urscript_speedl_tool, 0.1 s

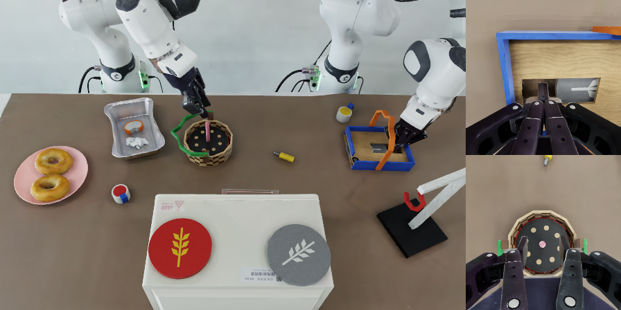R -54 720 688, 43 90 -3, -7 0 -100, 40. L 520 861 677, -8 100 1, -100 -8 -1, 0. Camera 887, 2 80 59, 100 -3 0

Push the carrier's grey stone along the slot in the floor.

speedl(in_tool([0.000, 0.000, 0.000, 0.00, 0.00, 0.00]), a=5) # right
rq_move(138) # right
speedl(in_tool([0.000, -0.001, 0.010, 0.00, 0.00, 0.00]), a=5) # left
rq_move(255) # left
